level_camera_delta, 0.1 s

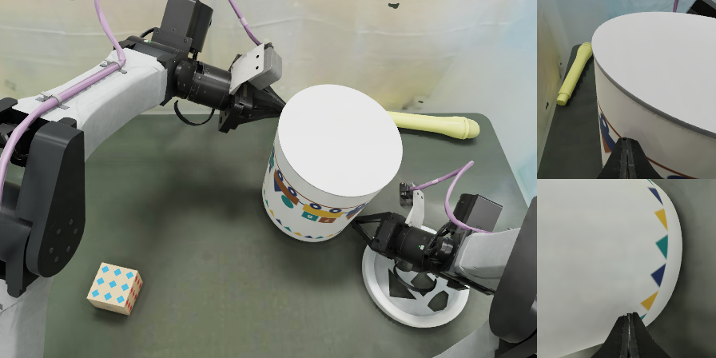R 221 669 319, -65 50 57, 66 75 9, 0. L 71 516 431, 94 35 -2, -2 0 -100, 0. Camera 713, 8 86 51, 100 -10 0

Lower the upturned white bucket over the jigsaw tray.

R495495502502498501500 L502502499499501500500
